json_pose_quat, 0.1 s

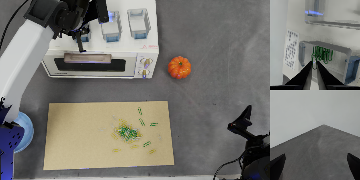R 210 -403 197, 91 -40 -7, -41 -86 -30, 88. L 478 101 254, 60 -2 -80, -79 -19 -59, 6. Camera -5 2 857, 41 -8 -91, -3 -100 7
{"right": {"position": [0.210, -0.403, 0.197], "rotation": [0.039, 0.686, -0.257, 0.680], "gripper": 0.088}, "left": {"position": [0.478, 0.101, 0.254], "rotation": [0.195, -0.730, 0.606, -0.248], "gripper": 0.006}}

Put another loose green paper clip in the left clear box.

{"right": {"rotation": [0.038, 0.686, -0.256, 0.680]}, "left": {"position": [0.485, 0.101, 0.246], "rotation": [0.200, -0.727, 0.603, -0.262], "gripper": 0.000}}
